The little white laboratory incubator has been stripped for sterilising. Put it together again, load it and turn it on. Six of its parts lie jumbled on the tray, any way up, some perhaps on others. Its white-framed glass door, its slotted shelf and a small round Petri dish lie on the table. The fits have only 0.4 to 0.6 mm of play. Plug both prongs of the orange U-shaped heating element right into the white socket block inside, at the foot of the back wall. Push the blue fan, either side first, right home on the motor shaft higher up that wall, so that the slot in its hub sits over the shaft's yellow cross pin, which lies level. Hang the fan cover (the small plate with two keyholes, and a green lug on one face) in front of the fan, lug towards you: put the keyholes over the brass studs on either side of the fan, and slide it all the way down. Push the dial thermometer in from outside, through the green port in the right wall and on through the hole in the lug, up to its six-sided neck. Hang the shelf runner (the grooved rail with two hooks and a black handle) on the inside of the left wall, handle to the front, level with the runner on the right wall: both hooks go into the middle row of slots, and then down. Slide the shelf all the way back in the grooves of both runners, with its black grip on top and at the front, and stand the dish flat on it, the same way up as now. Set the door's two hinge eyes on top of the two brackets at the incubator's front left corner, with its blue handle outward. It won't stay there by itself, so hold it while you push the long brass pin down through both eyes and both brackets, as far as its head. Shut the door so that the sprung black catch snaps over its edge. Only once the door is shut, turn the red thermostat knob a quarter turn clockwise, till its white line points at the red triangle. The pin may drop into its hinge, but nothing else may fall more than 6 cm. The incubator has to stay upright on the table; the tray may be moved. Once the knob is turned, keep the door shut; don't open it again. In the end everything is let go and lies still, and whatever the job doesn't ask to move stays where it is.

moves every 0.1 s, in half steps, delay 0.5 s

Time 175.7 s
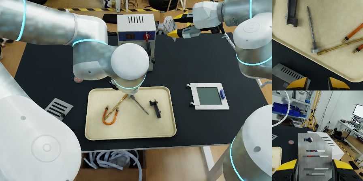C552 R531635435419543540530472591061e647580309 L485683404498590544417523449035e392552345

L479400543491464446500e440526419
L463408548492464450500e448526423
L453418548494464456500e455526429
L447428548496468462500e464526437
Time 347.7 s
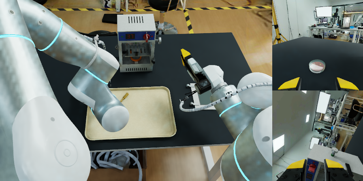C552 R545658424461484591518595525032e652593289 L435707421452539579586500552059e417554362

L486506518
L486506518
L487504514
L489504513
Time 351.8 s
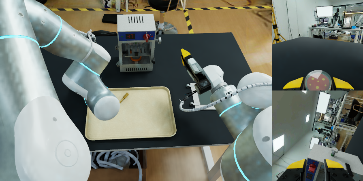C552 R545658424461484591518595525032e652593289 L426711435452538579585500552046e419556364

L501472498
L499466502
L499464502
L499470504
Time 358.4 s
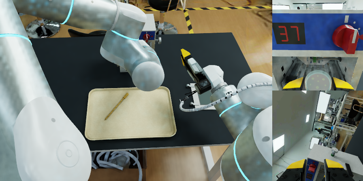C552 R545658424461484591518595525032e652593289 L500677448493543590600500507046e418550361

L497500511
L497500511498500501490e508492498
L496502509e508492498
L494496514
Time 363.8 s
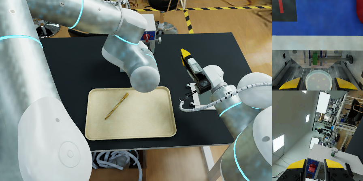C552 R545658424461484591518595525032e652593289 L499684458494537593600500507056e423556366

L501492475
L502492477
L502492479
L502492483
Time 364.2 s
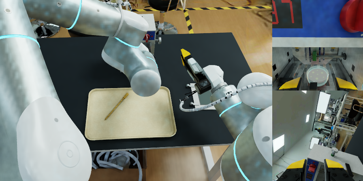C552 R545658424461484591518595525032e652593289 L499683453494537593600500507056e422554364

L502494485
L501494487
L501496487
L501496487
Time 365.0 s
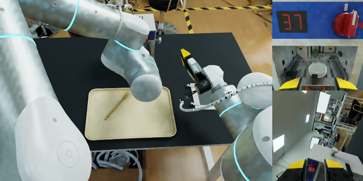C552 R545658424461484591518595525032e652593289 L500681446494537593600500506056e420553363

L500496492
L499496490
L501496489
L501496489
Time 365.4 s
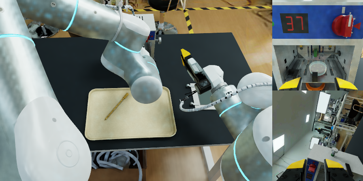C552 R545658424461484591518595525032e652593289 L500680445494537593600500506056e420552363

L501496489
L499496490
L499496490
L500496494
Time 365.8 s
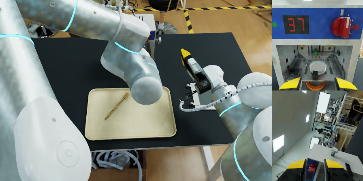C552 R545658424461484591518595525032e652593289 L500680443494537593600500506056e419552362

L501496496
hold
hold
hold
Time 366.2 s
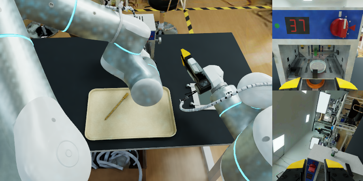C552 R545658424461484591518595525032e652593289 L500679441494537593600500506056e419551362

hold
L496502499501496498500e500502500
L485508498497486488500e494506500
L473520493489474476500e483510498
L457528495484458465500e474514497
L443534495482444457500e468520496
L441538489480434451500e463524496
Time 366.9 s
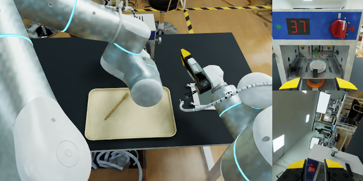C552 R545658424461484591518595525032e652593289 L500679441494537593600499507056e418551362

L443544481479426446500e459530495
L449546473478418444500e457534495
L455546465476410444500e457538495
L467542462477406446500e457542495
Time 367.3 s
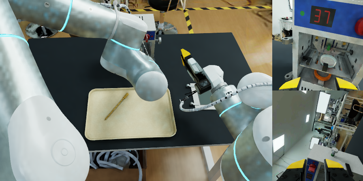C552 R545658424461484591518595525032e652593289 L494683438482548586593480531056e415553361

L478538458476404451500e459546495
L488532458475406455500e461546494
L499526459475410461500e465546495
L504520462472416468500e472544495
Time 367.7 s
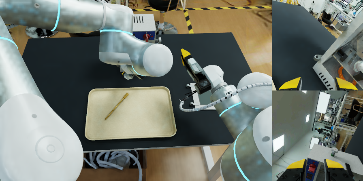C552 R545658424461484591518595525032e652593289 L486691431465571561548458577056e407559360

L509512466474424472500e476542496
L511508474476434480500e481538497
L509506479479446485500e485532498
L509504487485460490500e489524499
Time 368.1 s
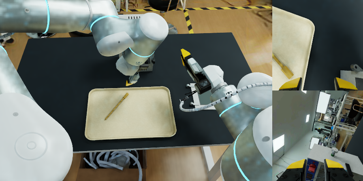C552 R545658424461484591518595525032e652593289 L485697420467592521473469591056e399568359

L504504493490478494500e494514500
L499504498495492497500e498506501
L496504501
hold
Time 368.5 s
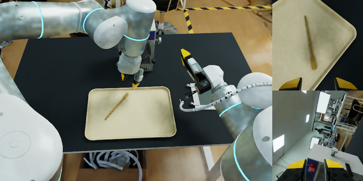C552 R545658424461484591518595525032e652593289 L489698412483598490426494567056e394575358

hold
hold
hold
hold
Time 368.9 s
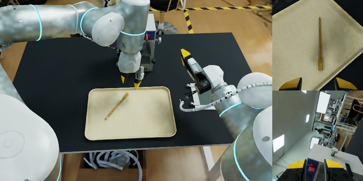C552 R545658424461484591518595525032e652593289 L490698411489598482417501556056e393578358

hold
L495508495500500500472
L490518493500500500472
L486522487500500500484
L486522487
L488520487
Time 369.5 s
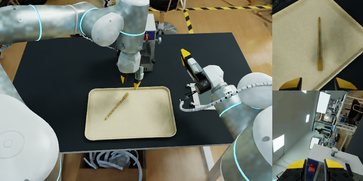C552 R545658424461484591518595525032e652593289 L490699411489598482417501556056e393578358

L489520489
L491518490
L492516492
L494514493
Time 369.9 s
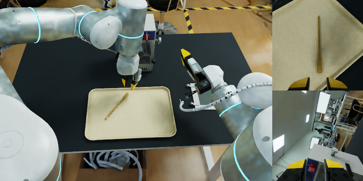C552 R545658424461484591518595525032e652593289 L489701410490598482417502556029e392579357

L496514493
L498514494
L498512494
L498510494
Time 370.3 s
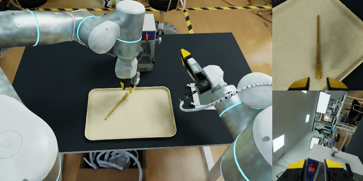C552 R545658424461484591518595525032e652593289 L487704409490598482417502556029e391579357

L497510497
L499510496
L499510496
L499510498
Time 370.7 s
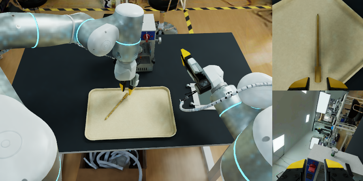C552 R545658424461484591518595525032e652593289 L486707408490598482417502556029e391580357

L499508498
L499508498
L499508498
L498510499
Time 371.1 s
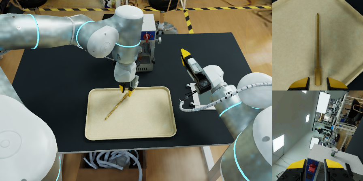C552 R545658424461484591518595525032e652593289 L486709407490598482417502556029e391580357

L498508499
L498508499
L499508498
L499506498
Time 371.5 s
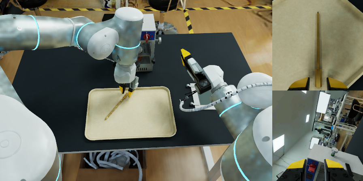C552 R545658424461484591518595525032e652593289 L486710407490598482417502556029e391580357

L499504498
L499504498
L499504498
L499504498
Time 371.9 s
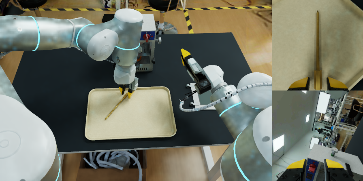C552 R545658424461484591518595525032e652593289 L486711407490598482417502556029e391580357

L498504499
L498504499
L498504499
L498504499
L498504499
L498504499
L498504499
L499504498
L498504499498498501471
L498504499498498501471
L499504496498500501485
L497502497500500500489
L497502497501500502489
L499502496501500502489
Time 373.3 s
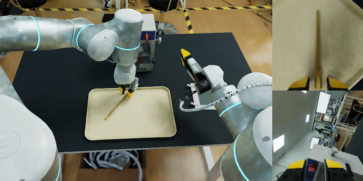C552 R545658424461484591518595525032e652593289 L486711407490598482417502556029e391581357

L499492496
L499482496
L501470498
L501466502
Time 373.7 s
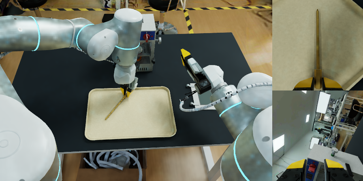C552 R545658424461484591518595525032e652593289 L486711407490598482417502555013e392581357

L501464502
L501468502
L502466501
L502466501
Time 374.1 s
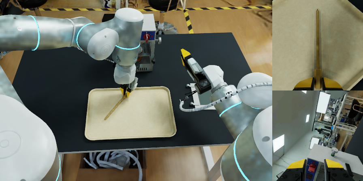C552 R545658424461484591518595525032e652593289 L485710406489598481417501555013e391580357

L502464501
L502468501
L502478499
L500490500
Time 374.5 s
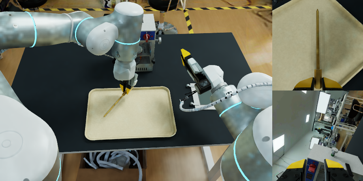C552 R545658424461484591518595525032e652593289 L485704407489598482417501555013e390579355

hold
hold
hold
L496490507503498497490e491496490
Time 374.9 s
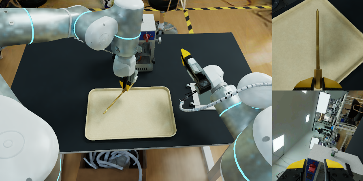C552 R545658424461484591518595525032e652593289 L486699407489598482417501555013e388577354

L486468533519492493490e468484467
L471432566537486485490e443466437
L456392581550482480490e424452405
L445354580558480478490e417442380
L445330565560484477490e421438366
L454326542556490478490e436440366
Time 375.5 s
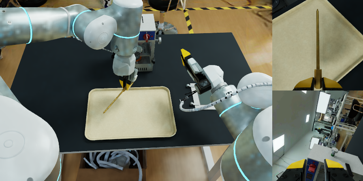C552 R545658424461484591518595525032e652593289 L485697408491598485416501554013e386576352

L462350519547492483490e453450384
L470402504530496490490e471466419
L482456497512498497490e487484460
L489488499
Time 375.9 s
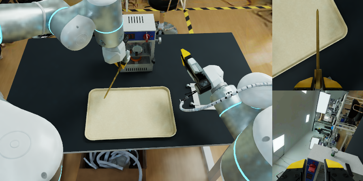C552 R545658424461484591518595525032e652593289 L480676424505598520410496544013e375568336

L498496501
hold
hold
hold
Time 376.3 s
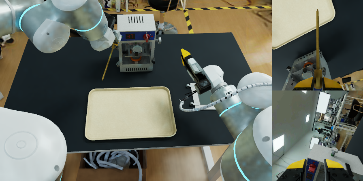C552 R545658424461484591518595525032e652593289 L475652429514588546408494539013e367560319

L502496506504500499490e498502499
L502486522509500495490e498504501
L502472543518500489490e499508502
L497462563525498485490e497512505
L495456570531498483490e498514509
L496446569534500480490e499516511
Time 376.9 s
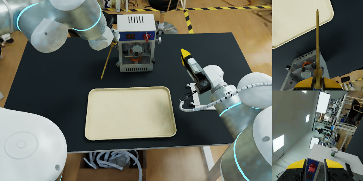C552 R545658424461484591518595525032e652593289 L474651429513587547408494538013e366559317

L496442561536504480490e499518513
L493444550538508479490e499520513
L492448531536512480490e499520513
L494456514532514481490e499518513
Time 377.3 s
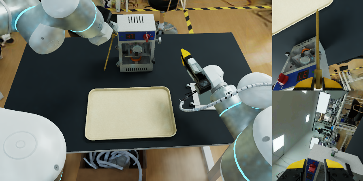C552 R545658424461484591518595525032e652593289 L475643438521578560407496537013e366561318

L494464500530516481490e499518513
L496476487527518484490e499518513
L494486479522518488490e501516512
L496492478516516491490e501512510
